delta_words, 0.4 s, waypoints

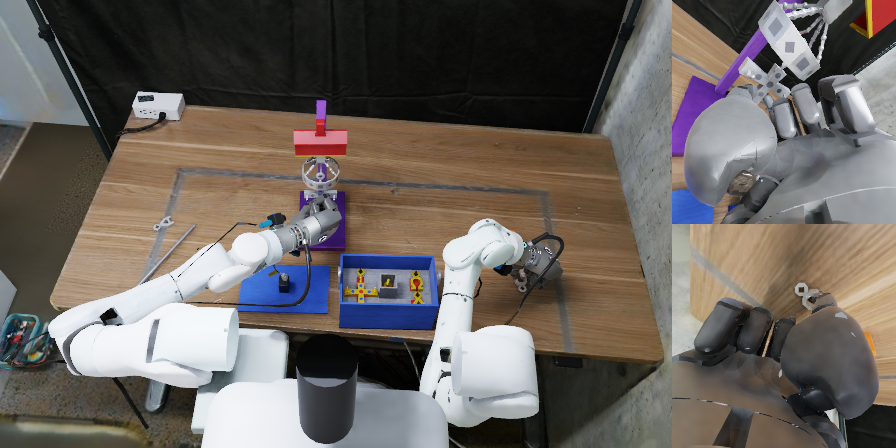R 482 1255 761, 1 99 17, -100 1 0, 40, tips 8 -135 240, 12 -189 244, 17 -136 140, 37 -141 133, 51 -143 120. L -25 1123 889, 0 15 99, 100 1 -1, 13, tips -33 152 234, -32 171 235, -8 145 143, 13 145 141, 30 153 122. Camera 1292, 1 81 59, 100 -1 0

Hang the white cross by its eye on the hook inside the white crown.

R right 0 close 1i500500500m500500500 L right 1 down 5 away 9 tipaway 0 close 13i500500500r500500500
